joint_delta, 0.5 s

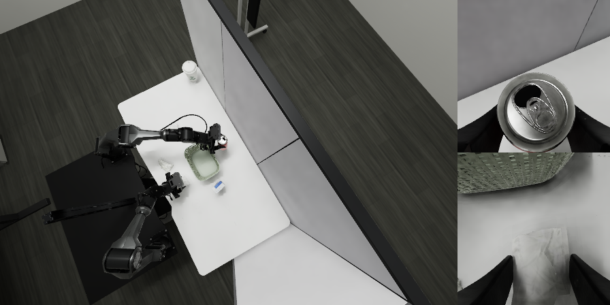R joints 59 101 -52 -41 41 92, 251 -65 55, 44 -3 -90, -8 -100 0, 55. L joints -27 137 -125 0 34 -1, 570 -2 150, 65 -35 -67, -47 -88 0, 54. Camera 490 -203 992, 9 16 -98, 86 -51 0

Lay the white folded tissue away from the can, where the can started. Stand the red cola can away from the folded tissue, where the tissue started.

R361419592494466444495 L552429639496424505496
